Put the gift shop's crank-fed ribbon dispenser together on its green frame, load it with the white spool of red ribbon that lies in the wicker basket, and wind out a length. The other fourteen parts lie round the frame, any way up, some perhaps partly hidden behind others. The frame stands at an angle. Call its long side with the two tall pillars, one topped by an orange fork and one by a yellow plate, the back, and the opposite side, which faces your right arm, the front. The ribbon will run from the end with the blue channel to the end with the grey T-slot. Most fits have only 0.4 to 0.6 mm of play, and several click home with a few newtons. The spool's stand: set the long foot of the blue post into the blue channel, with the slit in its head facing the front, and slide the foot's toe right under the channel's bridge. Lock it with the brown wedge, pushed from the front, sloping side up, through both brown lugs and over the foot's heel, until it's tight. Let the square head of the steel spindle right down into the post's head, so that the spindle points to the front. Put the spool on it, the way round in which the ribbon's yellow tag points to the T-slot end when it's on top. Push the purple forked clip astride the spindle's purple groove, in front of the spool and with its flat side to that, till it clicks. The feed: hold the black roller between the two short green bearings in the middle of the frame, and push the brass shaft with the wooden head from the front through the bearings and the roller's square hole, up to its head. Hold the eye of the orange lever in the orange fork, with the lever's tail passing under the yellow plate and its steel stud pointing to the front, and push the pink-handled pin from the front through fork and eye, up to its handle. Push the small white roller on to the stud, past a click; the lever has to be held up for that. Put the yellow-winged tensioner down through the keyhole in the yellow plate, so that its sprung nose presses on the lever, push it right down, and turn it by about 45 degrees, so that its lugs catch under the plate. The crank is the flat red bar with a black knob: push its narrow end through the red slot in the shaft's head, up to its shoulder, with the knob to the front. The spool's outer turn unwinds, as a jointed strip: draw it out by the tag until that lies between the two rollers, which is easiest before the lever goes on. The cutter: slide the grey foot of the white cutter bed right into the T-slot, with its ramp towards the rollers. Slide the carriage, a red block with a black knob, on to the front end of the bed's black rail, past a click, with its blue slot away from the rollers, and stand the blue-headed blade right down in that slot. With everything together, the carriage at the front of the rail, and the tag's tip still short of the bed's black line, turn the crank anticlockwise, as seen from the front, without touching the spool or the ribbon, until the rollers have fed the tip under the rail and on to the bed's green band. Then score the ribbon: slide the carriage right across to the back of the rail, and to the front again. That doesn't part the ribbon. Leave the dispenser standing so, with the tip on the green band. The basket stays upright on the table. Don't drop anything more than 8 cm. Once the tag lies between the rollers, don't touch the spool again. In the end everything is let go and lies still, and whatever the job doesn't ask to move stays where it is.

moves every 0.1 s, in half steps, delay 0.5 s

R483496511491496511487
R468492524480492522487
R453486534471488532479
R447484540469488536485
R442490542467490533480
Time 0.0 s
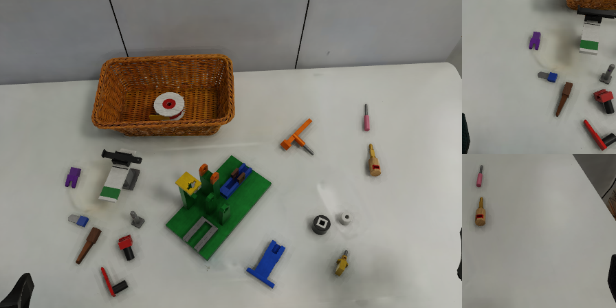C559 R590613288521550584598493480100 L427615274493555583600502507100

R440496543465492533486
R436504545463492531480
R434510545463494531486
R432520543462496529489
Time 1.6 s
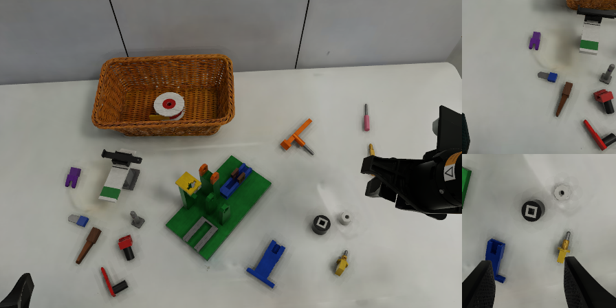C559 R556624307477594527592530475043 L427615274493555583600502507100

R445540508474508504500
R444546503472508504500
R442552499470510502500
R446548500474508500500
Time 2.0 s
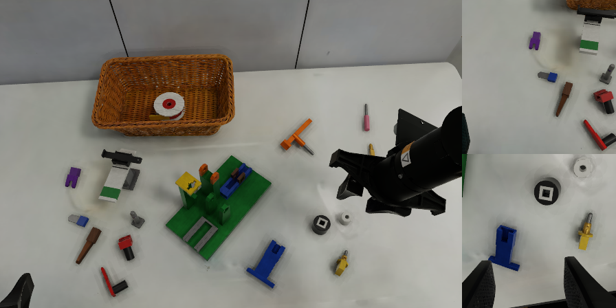C559 R548631308474596511590528468043 L427615274493555583600502507100

R446552494472510498500
R449552490472510498500
R451552488474510498500
R464534495484508499500
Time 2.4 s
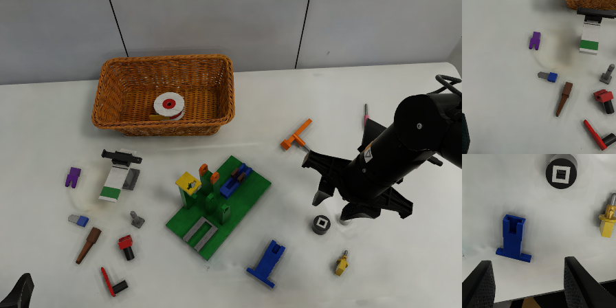C559 R540639308473596495589523460043 L427615274493555583600502507100

R470528496486506499500
R474526496488506497500
R475528492486504497500
R477524492488504497500
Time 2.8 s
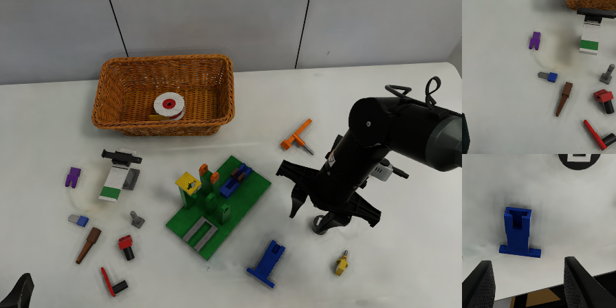C559 R533648305475595480587514453043 L427615274493555583600502507100

R480520494490504497500
R482516497492504499500
R484516497494504500500
R484514499494504500500
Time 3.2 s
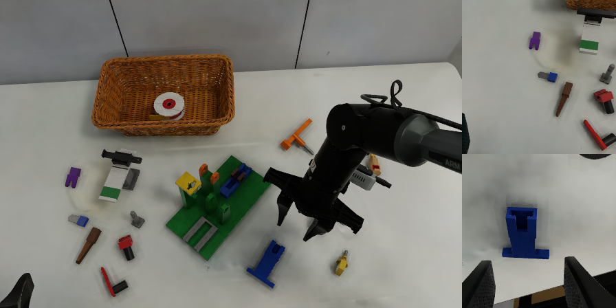C559 R528653304476593473586508449043 L427615274493555583600502507100

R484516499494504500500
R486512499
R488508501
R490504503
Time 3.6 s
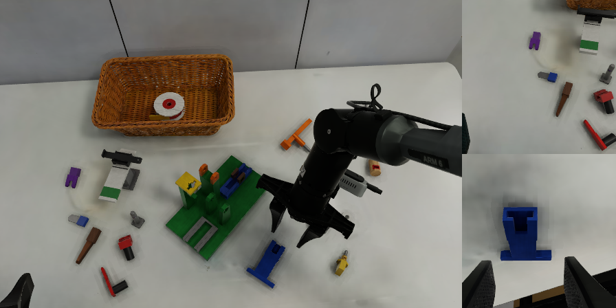C559 R526656302477592469585503447043 L427615274493555583600502507100

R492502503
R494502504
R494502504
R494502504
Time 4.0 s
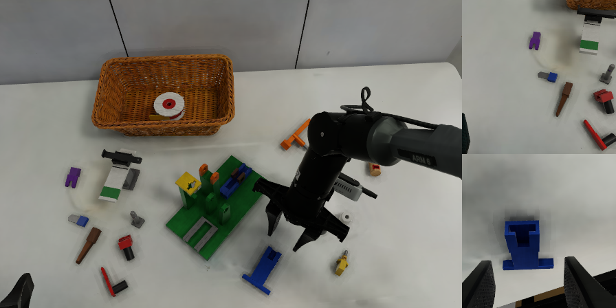C559 R525658302477591466584501446043 L427615274493555583600502507100

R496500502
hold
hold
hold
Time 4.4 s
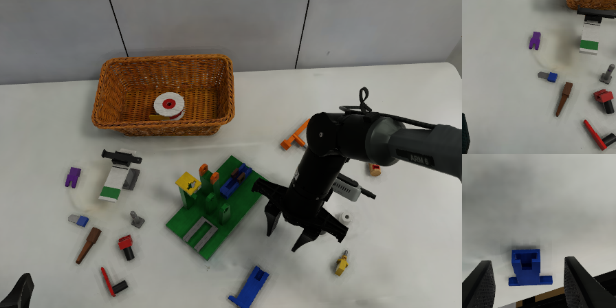C559 R525659302477591466584501446043 L427615274493555583600502507100

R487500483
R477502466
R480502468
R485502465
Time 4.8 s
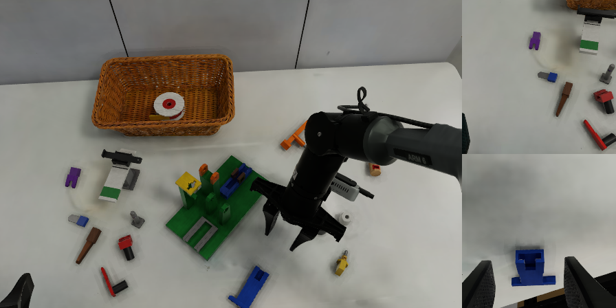C559 R524659302476591466584502446043 L427615274493555583600502507100

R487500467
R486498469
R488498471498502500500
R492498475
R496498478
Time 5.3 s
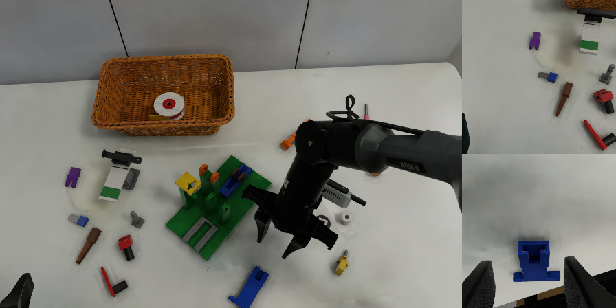C559 R520659298477591466584502446043 L427615274493555583600502507100

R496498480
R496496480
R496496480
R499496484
